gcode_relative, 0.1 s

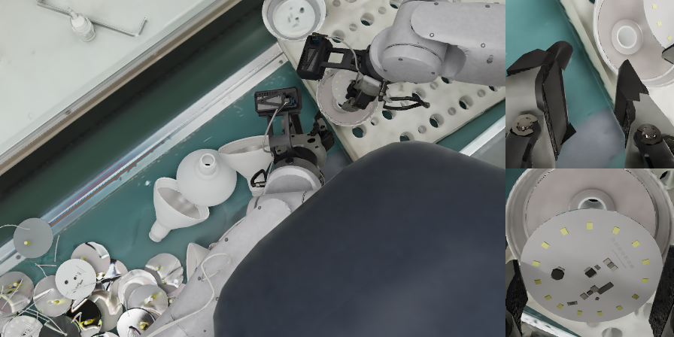R 310 -298 143, 14 12 -98, 56 -83 -2, 77. L 310 -194 163, 47 -62 -63, -55 -76 34, 23. Camera 190 25 1049, 13 -10 -99, -62 -78 0

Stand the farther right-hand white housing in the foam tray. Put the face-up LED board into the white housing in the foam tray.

T1 G91 G1 X0.0 Y0.0 Z0.0 A0.0 B0.0 C0.0 S66.2
T2 G91 G1 X0.5 Y0.2 Z0.5 A0.0 B0.0 C0.0 S24.1
